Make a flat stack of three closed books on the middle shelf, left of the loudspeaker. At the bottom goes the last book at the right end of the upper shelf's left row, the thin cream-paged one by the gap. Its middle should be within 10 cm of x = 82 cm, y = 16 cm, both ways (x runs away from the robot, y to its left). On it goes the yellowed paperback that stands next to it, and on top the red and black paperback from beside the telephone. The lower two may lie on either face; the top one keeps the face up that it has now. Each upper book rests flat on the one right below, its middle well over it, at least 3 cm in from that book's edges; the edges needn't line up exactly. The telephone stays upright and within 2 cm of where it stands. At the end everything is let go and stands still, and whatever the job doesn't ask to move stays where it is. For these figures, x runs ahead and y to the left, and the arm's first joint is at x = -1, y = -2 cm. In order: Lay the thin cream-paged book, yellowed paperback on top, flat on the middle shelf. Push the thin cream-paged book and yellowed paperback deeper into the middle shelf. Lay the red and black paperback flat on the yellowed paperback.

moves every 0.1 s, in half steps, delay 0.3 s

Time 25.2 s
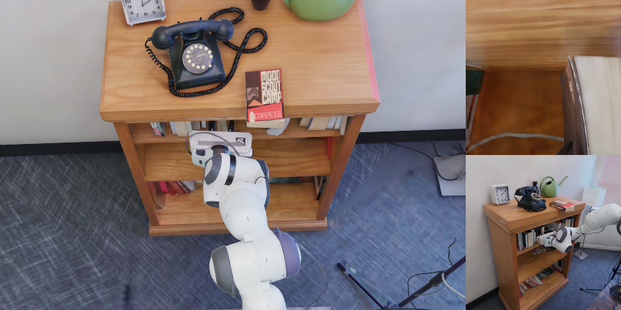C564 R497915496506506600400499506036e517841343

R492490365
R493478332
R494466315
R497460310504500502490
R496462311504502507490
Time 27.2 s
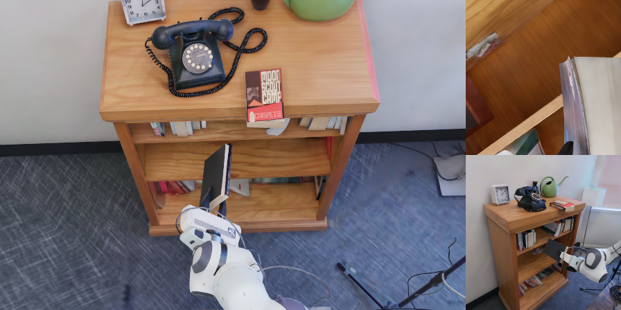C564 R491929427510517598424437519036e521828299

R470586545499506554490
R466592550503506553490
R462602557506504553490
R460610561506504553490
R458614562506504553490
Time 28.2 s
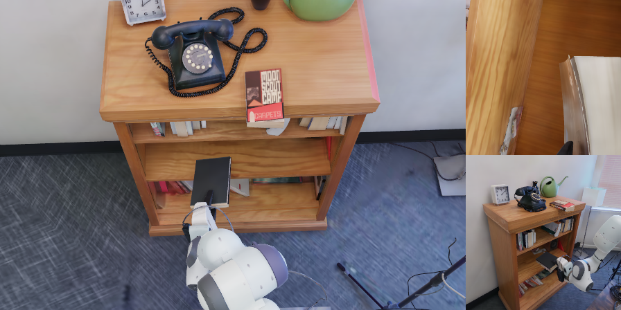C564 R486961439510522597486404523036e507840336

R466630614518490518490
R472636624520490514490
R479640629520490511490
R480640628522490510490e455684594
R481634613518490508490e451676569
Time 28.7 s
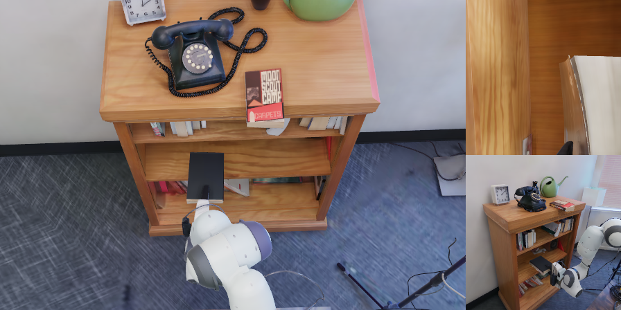C564 R481978452506513599502401513036e501856355

R477626596514490507490
R472608566510488505490
R474592546505490503490
R481574527504492502490e459588501
R487562516504492502490e455570494
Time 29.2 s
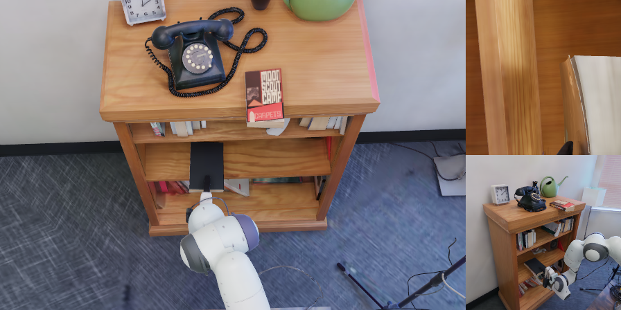C564 R480999471504503600506400502036e494883370

R489542509501494502490
R491530505
R495522504
R501518504
R507518505
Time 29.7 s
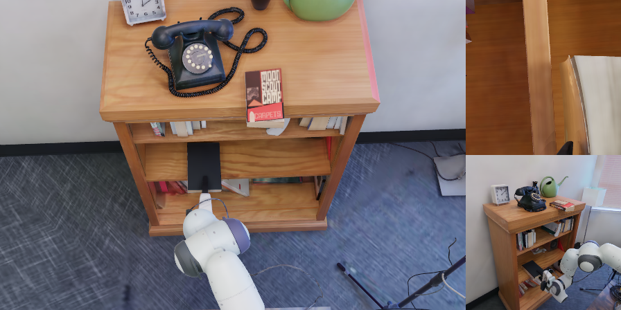C564 R477999475500499600506400499036e489897371

R507518502
R503514500
R499510498
R496506498
R496502498
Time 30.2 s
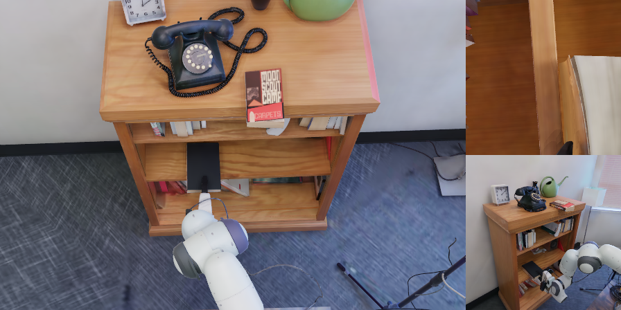C564 R478999476500500600507400500036e488898371

hold
hold
hold
hold
R500502497500498500523
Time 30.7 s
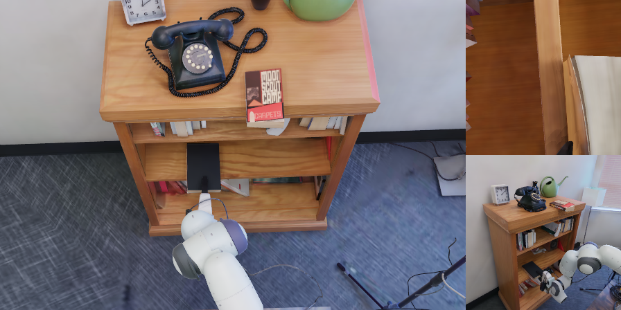C564 R478999476500500600507400500036e488899371

R500502497500498500523
R500502497500498500518
R500502497
R502504496
R502504496
R502504496
R500500466
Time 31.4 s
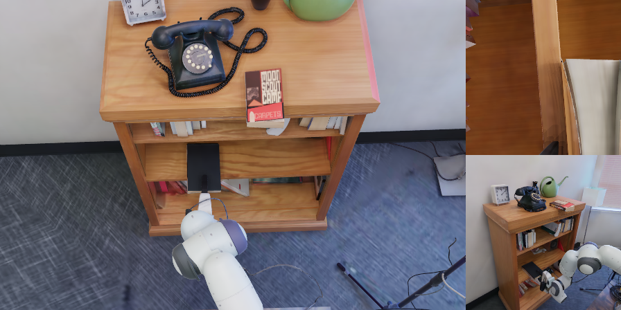C564 R477999476500500600507400500057e487899371

R498498436499500496500
R496494425
R493488409499500496500e458464470
R493480403e456456464
R495472412499504496500
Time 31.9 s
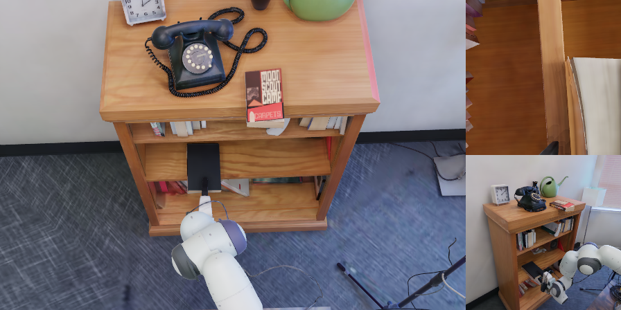C564 R477999471499500600506400500057e485899369

R499470438
R507470465
R514474485
R516476494
R513480494498506501460
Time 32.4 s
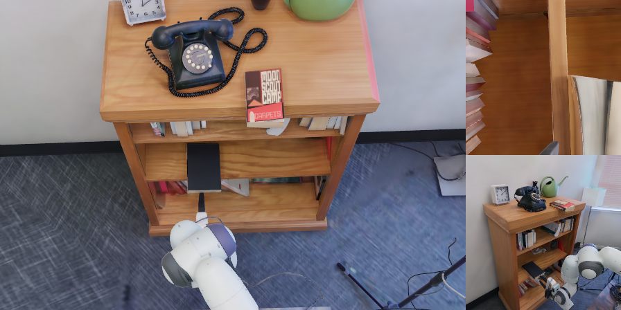C564 R474999458497500600503400500057e480897366

R512482492498506501460
R509484492498504501468
R505488493498502501487
R500494494
hold
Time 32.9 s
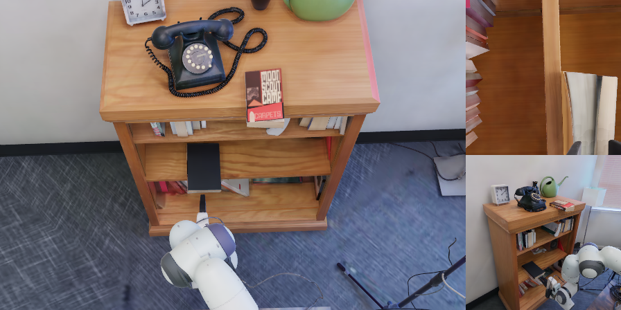C564 R476999457499499600503400499015e480895365

R497504500
R496506501
R497506524
R498506547
R498506568
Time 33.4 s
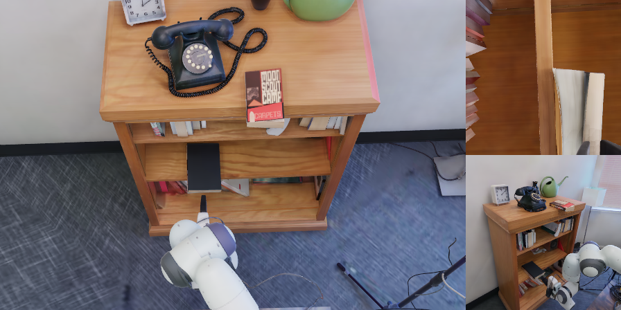C564 R477999457499500600504400500011e480893365

R501508584
R502510588e503534510
R500516579e499540508
R496520569500496494500
R492522552502494493500
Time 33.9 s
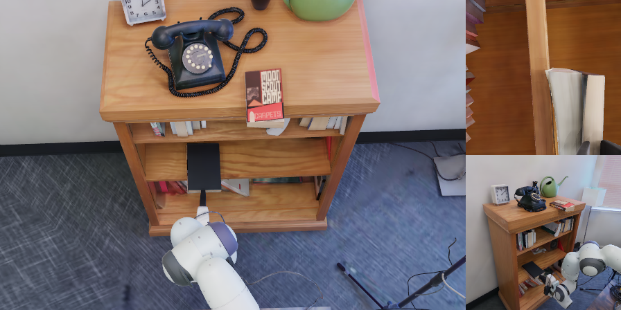C564 R477999464502500600507400500011e481893366

R489524546502494493500
R490524543502494493500
R491524545501494492500e485544497
R492522546501494492500e482544497
R492520546502494493500
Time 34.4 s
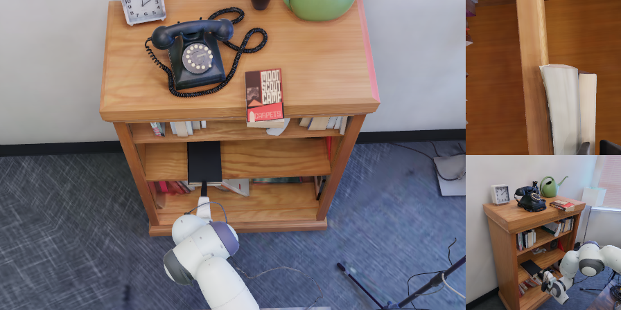C564 R477999471502501600507400501011e481894366

R492520543503496495500
R494520539505496496500
R495520534
R497520527
R497520524
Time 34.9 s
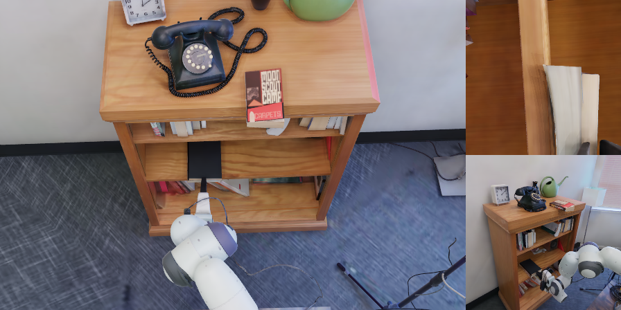C564 R477999475501501600505400501011e481896366

R497518521
R497518521
R496516520
R493510516
R492504512
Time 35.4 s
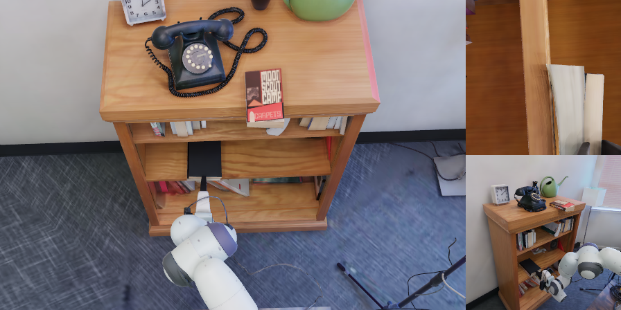C564 R477999477501501600505400501011e480898366

R494500508
R494496505
R495494504
R497494503
R498496501
